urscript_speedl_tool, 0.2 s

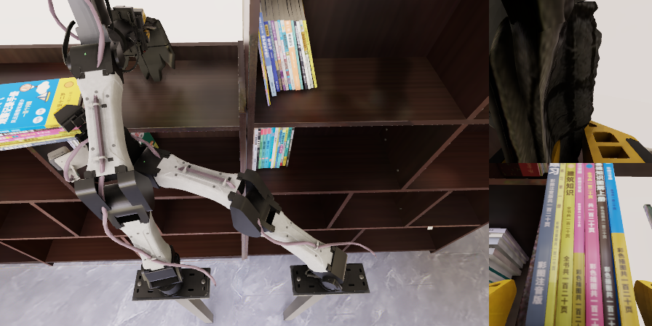R -424 520 456, -86 2 52, -3 -100 0, 94. L -249 365 661, 18 23 96, -2 -97 24, 10. Camera 549, 0 83 56, 100 0 0

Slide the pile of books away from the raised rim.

speedl(in_tool([-0.025, 0.018, -0.067, 0.01, 0.00, 0.02]), a=5) # right
rq_move(0) # right
speedl(in_tool([0.000, 0.000, 0.000, 0.00, 0.00, 0.00]), a=5) # left
rq_move(241) # left
